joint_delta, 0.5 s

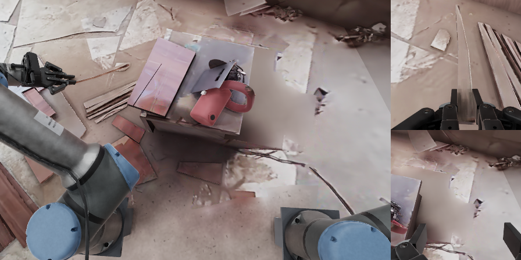R joints -71 -53 -111 -77 82 14, 373 -358 639, 50 2 -86, 3 -100 -1, 87. L joints -34 -135 -105 -57 52 132, 519 546 98, 31 -65 -70, -92 -40 -4, 19. Camera 74 -4 959, 29 5 -96, 6 -100 -4

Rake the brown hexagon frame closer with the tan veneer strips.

R500500500500500500501 L423533562760598258481
